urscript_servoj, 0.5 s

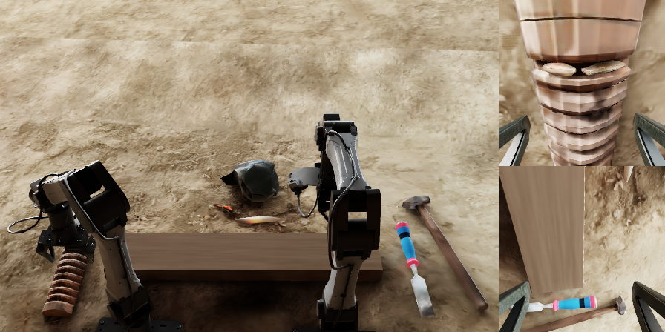R joints 5 85 84 -81 1 -88, 277 -208 201, 15 0 -99, 99 5 15, 98. L joints 47 97 59 -51 0 45, 197 442 37, 1 2 -100, 3 -100 -2, 98. Camera -841 -82 1266, 76 5 -65, 6 -100 0
servoj([0.0942, 1.4768, 1.4682, -1.4094, 0.0190, -1.5324]) # right
rq_move(0) # right
servoj([0.8229, 1.6963, 1.0378, -0.8884, 0.0006, 0.7877]) # left
rq_move(0) # left

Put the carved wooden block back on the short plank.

servoj([0.8220, 1.7304, 1.0439, -0.8921, -0.0009, 0.7868]) # left
